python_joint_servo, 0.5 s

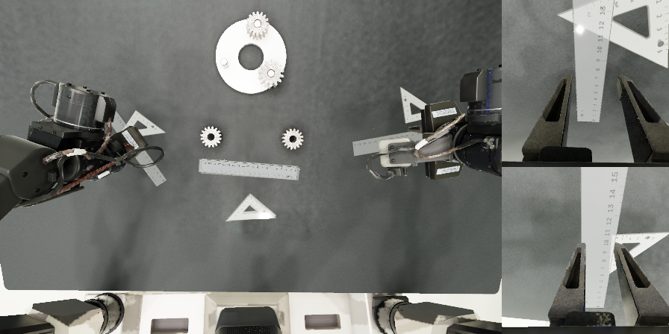R joints 6 94 -90 54 -2 -95, 357 -298 74, 0 0 -100, 98 19 0, 27. L joints -19 98 -76 39 6 -50, 328 239 31, 2 0 -100, 56 -83 1, 41. Camera 380 -3 563, -16 1 -99, 1 -100 -1
right.servo_j([0.106, 1.640, -1.566, 0.949, -0.040, -1.654])
right.gripper.move(0.027)
left.servo_j([-0.339, 1.706, -1.329, 0.687, 0.108, -0.881])
left.gripper.move(0.041)

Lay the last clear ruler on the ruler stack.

right.servo_j([0.570, 1.730, -1.631, 1.003, -0.273, -1.145])
right.gripper.move(0.014)
left.servo_j([-0.340, 1.737, -1.267, 0.607, 0.114, -0.882])
left.gripper.move(0.014)
